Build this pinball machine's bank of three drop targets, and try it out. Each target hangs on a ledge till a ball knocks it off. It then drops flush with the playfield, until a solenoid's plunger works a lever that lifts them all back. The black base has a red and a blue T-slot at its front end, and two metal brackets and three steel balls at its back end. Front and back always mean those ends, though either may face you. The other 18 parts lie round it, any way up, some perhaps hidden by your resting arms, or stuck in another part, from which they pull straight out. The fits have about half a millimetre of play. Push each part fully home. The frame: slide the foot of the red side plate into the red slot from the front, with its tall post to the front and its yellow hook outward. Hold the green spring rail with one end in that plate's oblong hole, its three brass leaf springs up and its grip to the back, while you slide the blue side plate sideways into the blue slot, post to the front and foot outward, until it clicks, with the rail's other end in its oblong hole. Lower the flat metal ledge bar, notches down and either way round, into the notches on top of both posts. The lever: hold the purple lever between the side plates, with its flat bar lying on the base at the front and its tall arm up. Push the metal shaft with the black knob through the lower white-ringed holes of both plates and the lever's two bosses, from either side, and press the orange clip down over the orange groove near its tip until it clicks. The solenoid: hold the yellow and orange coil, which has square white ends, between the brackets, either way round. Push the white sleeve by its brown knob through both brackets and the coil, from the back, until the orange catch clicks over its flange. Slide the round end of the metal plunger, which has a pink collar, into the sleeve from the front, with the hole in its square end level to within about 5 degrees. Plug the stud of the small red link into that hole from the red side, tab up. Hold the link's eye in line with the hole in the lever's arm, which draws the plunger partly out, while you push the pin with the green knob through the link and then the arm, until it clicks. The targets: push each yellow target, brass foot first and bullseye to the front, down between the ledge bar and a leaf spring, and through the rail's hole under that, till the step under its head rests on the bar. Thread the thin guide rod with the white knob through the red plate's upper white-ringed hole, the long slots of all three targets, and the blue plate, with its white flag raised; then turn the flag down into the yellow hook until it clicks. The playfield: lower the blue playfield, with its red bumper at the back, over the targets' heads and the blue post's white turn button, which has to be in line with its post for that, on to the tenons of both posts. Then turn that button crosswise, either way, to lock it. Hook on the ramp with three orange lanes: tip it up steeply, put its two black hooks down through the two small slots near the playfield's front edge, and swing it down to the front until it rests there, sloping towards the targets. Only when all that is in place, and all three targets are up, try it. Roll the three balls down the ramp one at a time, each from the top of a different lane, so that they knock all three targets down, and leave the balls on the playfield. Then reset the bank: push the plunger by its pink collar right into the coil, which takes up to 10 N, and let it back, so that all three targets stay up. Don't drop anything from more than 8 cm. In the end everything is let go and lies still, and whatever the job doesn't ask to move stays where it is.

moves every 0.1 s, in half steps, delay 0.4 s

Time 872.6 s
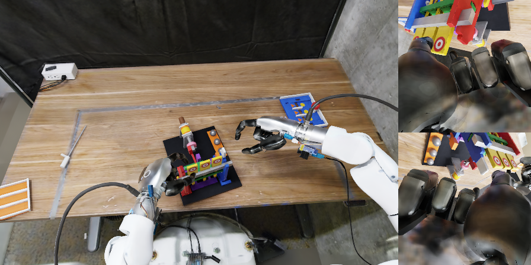C557 R532661347428565478530500404036e623643243 L492672332565566536452499588035e447651188

R521546488491518513500 L465464483
R528564480487522515500 L443472487498494502500
R528566478487522515500 L428486491498490504500
R524554482489518513500 L436494496498492504500
R524550484489518511500 L436508502496490504500
R523548486489518511500 L431520510494486503500
R524552484489518513500 L427526511493484505500
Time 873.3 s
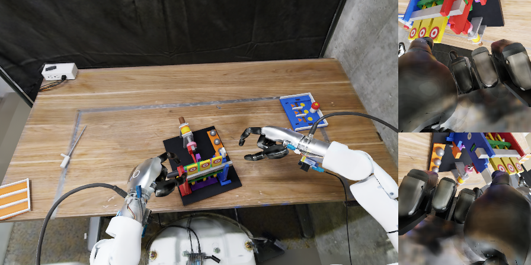C557 R536670344420557484518497402036e620645235 L483667330564567538450499586035e446649186

R515534487493512507500 L455516508496490504500
R513536487491512507500 L455516508496490502500
R517542488491516511500 L441520513496488502500
R522554484489518513500 L426526513496484504500
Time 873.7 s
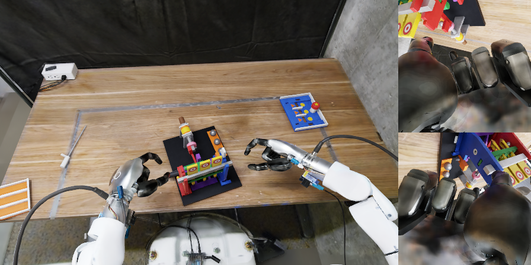C557 R541679342414550490506491401036e616647226 L470670331559570541443501582035e445648185

R511536485493512507500 L453516510498490504500
R503514492498504504500 L455516508496490504500
L441520511496486504500
L426524513494484503500
